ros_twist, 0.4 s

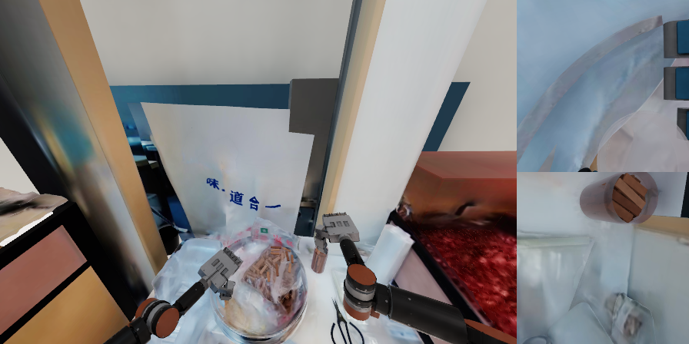R 643 -302 241, -6 -16 -99, -74 67 -7, 94, tips -100 -48 145, -134 -161 144, -106 -178 141, -76 -192 139. L 560 148 95, 12 33 -94, 99 -7 11, 54, tips -100 58 140, -112 136 143, -76 137 136, -48 150 131. Base. Camera 116 -1 846, 90 1 -44, 0 -100 -1

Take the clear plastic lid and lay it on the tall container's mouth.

right_twist: {linear: {x: 0.000, y: 0.000, z: 0.000}, angular: {x: 0.00, y: 0.00, z: 0.00}}
right_gripper: {position: 0.097}
right_thumb: {thumb_x: 0.000, thumb_y: 0.000, thumb_z: 0.000}
right_index: {index_x: 0.000, index_y: 0.000, index_z: 0.000}
right_middle: {middle_x: 0.000, middle_y: 0.000, middle_z: 0.000}
right_ring: {ring_x: 0.000, ring_y: 0.000, ring_z: 0.000}
left_twist: {linear: {x: -0.002, y: -0.010, z: 0.053}, angular: {x: -0.01, y: 0.00, z: 0.00}}
left_gripper: {position: 0.053}
left_thumb: {thumb_x: 0.000, thumb_y: 0.000, thumb_z: 0.000}
left_index: {index_x: 0.000, index_y: 0.000, index_z: 0.000}
left_middle: {middle_x: 0.000, middle_y: 0.000, middle_z: 0.000}
left_ring: {ring_x: 0.000, ring_y: 0.000, ring_z: 0.000}
cmd_vel: {linear: {x: 0.000, y: 0.000}, angular: {z: 0.000}}
